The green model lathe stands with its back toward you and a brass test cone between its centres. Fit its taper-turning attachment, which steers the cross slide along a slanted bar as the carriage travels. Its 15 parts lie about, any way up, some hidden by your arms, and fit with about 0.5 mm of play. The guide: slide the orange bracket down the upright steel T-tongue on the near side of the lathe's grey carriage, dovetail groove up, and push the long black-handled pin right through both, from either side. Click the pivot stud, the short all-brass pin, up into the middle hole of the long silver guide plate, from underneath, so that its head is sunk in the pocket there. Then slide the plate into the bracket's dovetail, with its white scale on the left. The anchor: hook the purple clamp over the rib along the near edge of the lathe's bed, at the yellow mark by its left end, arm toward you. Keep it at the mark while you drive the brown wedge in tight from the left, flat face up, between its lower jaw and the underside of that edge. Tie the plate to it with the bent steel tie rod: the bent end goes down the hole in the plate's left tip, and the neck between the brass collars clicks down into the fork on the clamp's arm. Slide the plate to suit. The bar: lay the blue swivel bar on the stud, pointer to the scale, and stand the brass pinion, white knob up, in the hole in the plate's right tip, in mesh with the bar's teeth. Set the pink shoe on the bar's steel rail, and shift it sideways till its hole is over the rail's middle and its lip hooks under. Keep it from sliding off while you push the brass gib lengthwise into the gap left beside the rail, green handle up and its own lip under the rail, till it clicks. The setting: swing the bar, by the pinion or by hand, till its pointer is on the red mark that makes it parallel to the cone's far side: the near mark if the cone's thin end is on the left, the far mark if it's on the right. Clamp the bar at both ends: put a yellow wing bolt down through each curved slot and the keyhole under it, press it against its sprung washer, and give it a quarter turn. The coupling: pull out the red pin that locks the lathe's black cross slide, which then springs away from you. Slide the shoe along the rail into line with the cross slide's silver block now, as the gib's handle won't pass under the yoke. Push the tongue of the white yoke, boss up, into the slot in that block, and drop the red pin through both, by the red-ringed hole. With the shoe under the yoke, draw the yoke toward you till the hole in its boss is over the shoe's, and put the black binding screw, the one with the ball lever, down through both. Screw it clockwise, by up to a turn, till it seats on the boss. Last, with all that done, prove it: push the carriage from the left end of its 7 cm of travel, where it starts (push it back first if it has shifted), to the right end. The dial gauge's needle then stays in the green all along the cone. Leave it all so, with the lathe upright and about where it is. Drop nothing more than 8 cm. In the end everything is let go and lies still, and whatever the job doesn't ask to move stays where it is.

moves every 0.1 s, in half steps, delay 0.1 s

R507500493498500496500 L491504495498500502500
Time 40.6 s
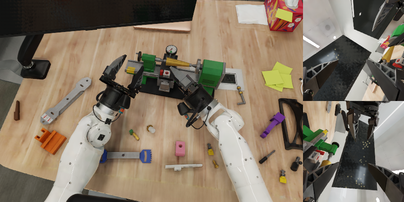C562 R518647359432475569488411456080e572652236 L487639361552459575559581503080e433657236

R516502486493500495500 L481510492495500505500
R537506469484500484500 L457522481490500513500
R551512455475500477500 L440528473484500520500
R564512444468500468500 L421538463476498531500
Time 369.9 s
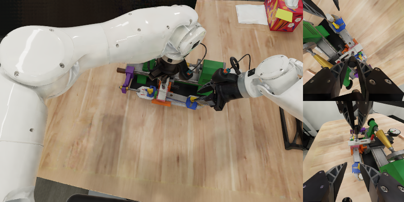C562 R541663340434573519535507594034e605582260 L512656355490599512424500435020e452576308

L500512498500502502490
L500514498e510488497
L500514500e510486497
L497510504
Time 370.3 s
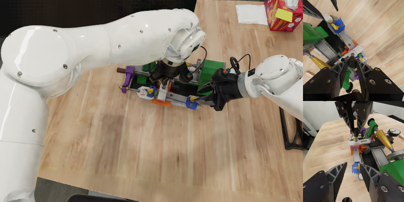C562 R541663340434573519535507594034e605582260 L512659355490599512423500436020e453576308

L498512502
L500514500
L500514500
L500514500e508494497
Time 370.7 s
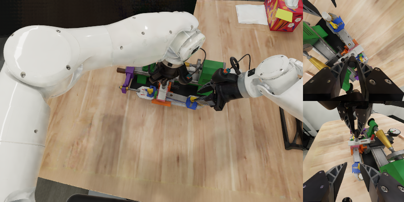C562 R541663340434573519535507594034e605582260 L512660355489599513423500436020e454576308

L500512500e506492497
L500500500
L500500500
hold
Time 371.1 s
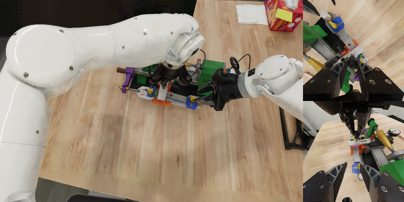C562 R541663340434573519535507594034e605582260 L512662355489599513423500436020e455575307

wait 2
L500502498
L500504496
L497504494
L495504495
L495504493
L497502492
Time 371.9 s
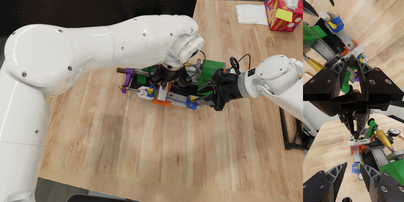C562 R541663340434573519535507594034e605582260 L512662355489599513423500436020e454575307

L497502494e500488498
Le502488498
hold
hold
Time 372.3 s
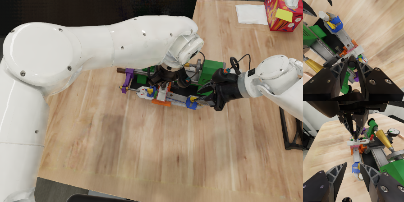C562 R541663340434573519535507594034e605582260 L511662354489599513424500436020e454574307

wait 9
L500502502
L500504502
L500506502
L500508502
L500510502
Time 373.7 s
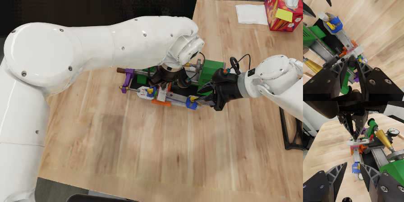C562 R541663340434573519535507594034e605582260 L512663354489599513423500436020e455574307

L500512502
L500500500
L500500500
hold
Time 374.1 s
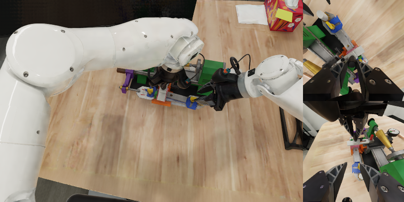C562 R541663340434573519535507594034e605582260 L512664354489599513423500436020e455574307

hold
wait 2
L502504502
L502506504
L502508504
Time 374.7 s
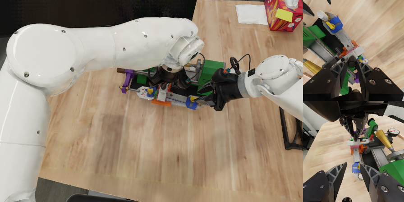C562 R541663340434573519535507594034e605582260 L512664354489599513423500436020e455574307

L502508502
L502510502
L502510502
L500506504
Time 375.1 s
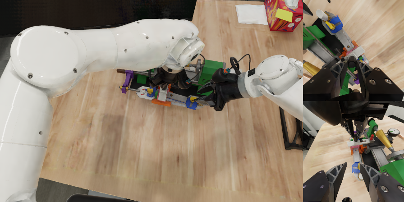C562 R541663340434573519535507594034e605582260 L512665354489599512423499436020e456575307

L500504502e506492497
L500500502e504488498
L500496502
L500494502
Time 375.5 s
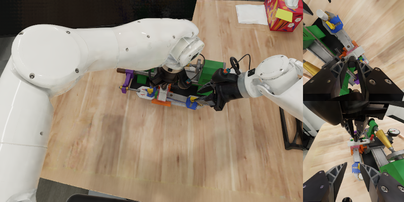C562 R541663340434573519535507594034e605582260 L512665354489599512424499435020e457574307

L498496502
L498500502
L498504502
L498508502
L498510502
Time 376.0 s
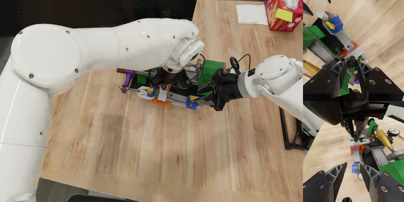C562 R541663340434573519535507594034e605582260 L512665354489599513423500436020e456574307

L498508502
L498506502
L498502502
L498498500
L498496500
L500500500
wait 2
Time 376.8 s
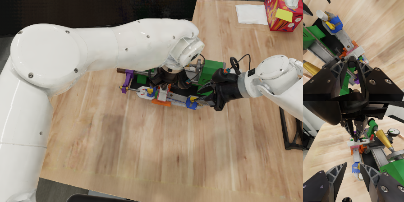C562 R541663340434573519535507594034e605582260 L512665354489599513423500436020e456574307

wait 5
L500500500500508500490
L500502500500514500490
L500502500500524500490
L500502500500534500490
L500500500500538500490
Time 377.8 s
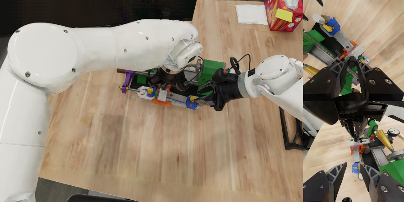C562 R541663340434573519535507594034e605582260 L512665354490599514415499447020e455573307

L500498500500538498490
L500498500500538498490
L500498500500538500490
L500498500500538500490
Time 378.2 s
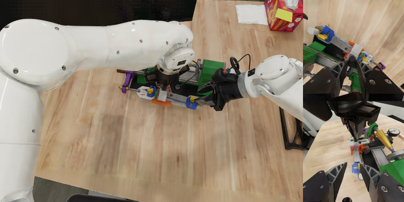C562 R541663340434573519535507594034e605582260 L513665354495599516404500473020e452572307

L500498500500538500490
L500502500500536500490e480506502
L500504500500536500490e480510504
L500508500498536498490
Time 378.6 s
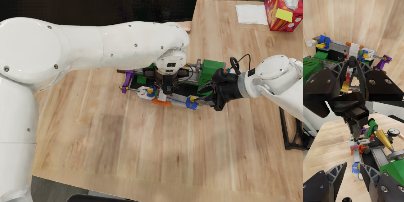C562 R541663340434573519535507594034e605582260 L513666354499599517400499501020e449571307

L500504500498538498490
L500502498500538500490
L500498498500536500490
L500496498500536500490
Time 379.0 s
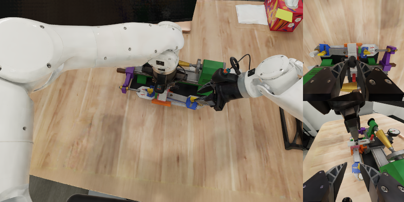C562 R541663340434573519535507594034e605582260 L513666354504599516404499529020e446571307

L500496498498538500490
L500500498498538500490e480512502
L500502500500536498490e480516502
L500506500500536498490
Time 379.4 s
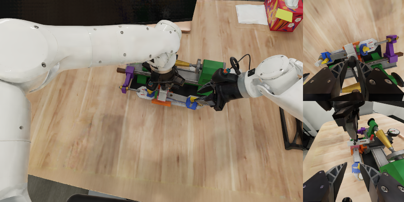C562 R541663340434573519535507594034e605582260 L513666354508599514416499555020e444573308

L500508498498536498490
L500506498498536498490
L500502498498536498490e498498500
L500498498500536500490e504488498
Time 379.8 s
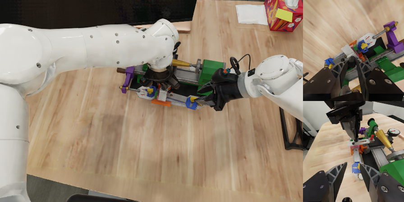C562 R541663340434573519535507594034e605582260 L513666354513599511435500576020e441575308

L498496498500536502490
L498496498500536500490
L498502500500536500490
L498504500498536500490e532466494
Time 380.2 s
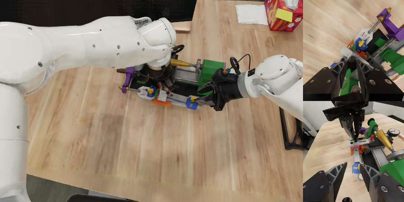C562 R541663340434573519535507594034e605582260 L513666354515599508458499591020e442574308

L498506500500536502490e539462493
L494504501502538504490
L496500500500538502490
L496498500500538502490
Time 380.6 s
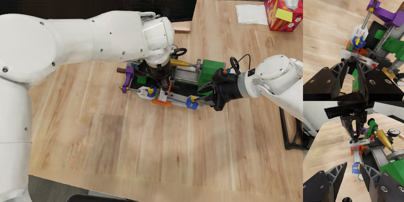C562 R541663340434573519535507594034e605582260 L514666353517599503485500599020e448569307

L496498500500536502490
L496498500500536500490
L496502502500538500490
L496506502500538500490
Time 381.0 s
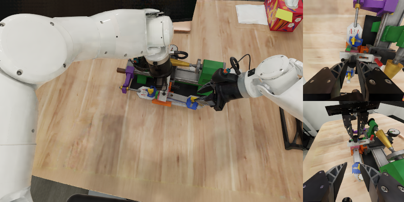C562 R541663340434573519535507594034e605582260 L514666353517599498514500599020e451568306

L498508502500536502490
L498506500500536502490
L498506500500536500490
L498504500500526500490
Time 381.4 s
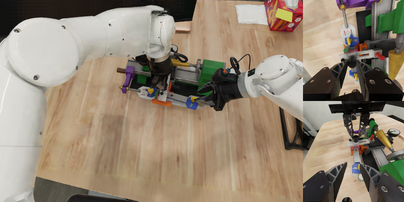C562 R541663340434573519535507594034e605582260 L513666353516599494541500591020e455569306

L498502500500516500490
L498502500500508500490
hold
hold
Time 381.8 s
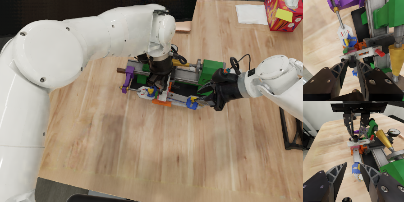C562 R541663340434573519535507594034e605582260 L513666353515599492550500587020e456570306

L498500500
L500500500
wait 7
L500500500500508500506
L500500500500516500500
L500500500500518500500
L500500500500518500500
